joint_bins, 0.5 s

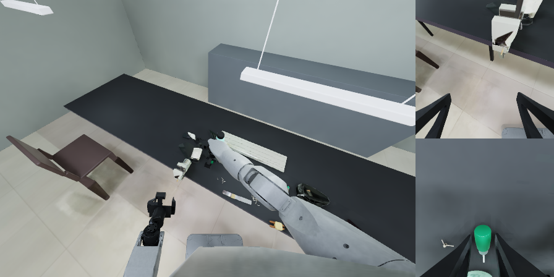R joints -40 4 51 27 78 33 56, 626 24 15, -1 -1 -100, 40 91 -1, 30. L joints -42 7 5 -115 1 23 0, 328 299 136, 78 7 -63, -1 -99 -13, 89. Torso joints -41. Base. Camera 158 61 916, 60 0 -80, 0 -100 0

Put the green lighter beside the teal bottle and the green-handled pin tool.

144 106 113 202 109 128 184 93 128 128 128 128 128 128 128 253 128 128 128 128
